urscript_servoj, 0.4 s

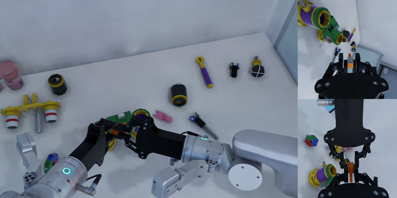R joints 67 49 -97 -94 6 -19 -14, 500 -9 165, 51 86 -9, 48 -19 86, 11. L joints -28 26 36 -114 -127 -15 57, 506 18 166, 70 -50 -50, 48 -19 86, 24. Camera 205 -3 744, 53 -12 -84, -21 -98 0
servoj([1.1623, 0.8530, -1.6994, -1.6329, 0.1053, -0.3255, -0.2363]) # right
rq_move(214) # right
servoj([-0.4804, 0.4494, 0.6202, -1.9891, -2.2193, -0.2559, 0.9970]) # left
rq_move(169) # left

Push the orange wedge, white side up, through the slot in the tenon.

rq_move(255) # right
servoj([-0.4907, 0.4292, 0.6320, -1.9532, -2.2117, -0.2470, 0.9807]) # left
rq_move(184) # left
